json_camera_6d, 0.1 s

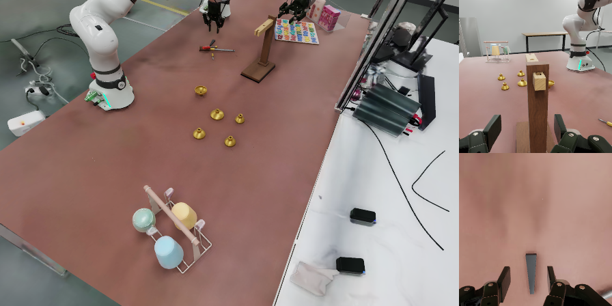R -98 -763 1540, -7 59 80, 95 29 -13, 49. L 291 -711 1310, -67 70 -26, -74 -57 36, 70. Camera 859, 7 -59 -80
{"right": {"position": [-0.098, -0.763, 1.540], "rotation": [0.308, -0.752, 0.582, 0.949, 0.289, -0.128], "gripper": 0.049}, "left": {"position": [0.291, -0.711, 1.310], "rotation": [-0.103, -0.431, -0.896, -0.738, -0.570, 0.360], "gripper": 0.070}}

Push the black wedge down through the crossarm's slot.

{"right": {"position": [-0.100, -0.747, 1.560], "rotation": [0.307, -0.754, 0.581, 0.949, 0.285, -0.132], "gripper": 0.050}, "left": {"position": [0.291, -0.711, 1.310], "rotation": [-0.103, -0.432, -0.896, -0.738, -0.571, 0.360], "gripper": 0.070}}
